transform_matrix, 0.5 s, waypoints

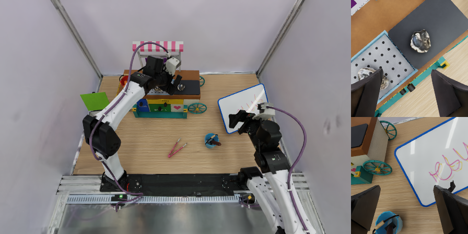R 253 -274 225, 97 7 -24, 0 -96 -27, 87. L 442 47 241, 61 -50 -61, -67 -74 -6, 75. Camera -116 13 863, 51 2 -86, -1 -100 -2
right matrix: 0.254 0.001 0.967 0.253 -0.256 -0.964 0.068 -0.274 0.933 -0.265 -0.245 0.225; gripper: 0.087
left matrix: 0.421 -0.669 0.613 0.442 -0.446 -0.741 -0.502 0.047 0.790 -0.062 -0.610 0.241; gripper: 0.075

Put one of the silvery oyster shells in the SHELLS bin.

right matrix: 0.253 0.001 0.968 0.253 -0.256 -0.964 0.068 -0.274 0.933 -0.265 -0.243 0.225
left matrix: 0.428 -0.720 0.546 0.451 -0.465 -0.693 -0.551 0.017 0.775 -0.018 -0.632 0.237
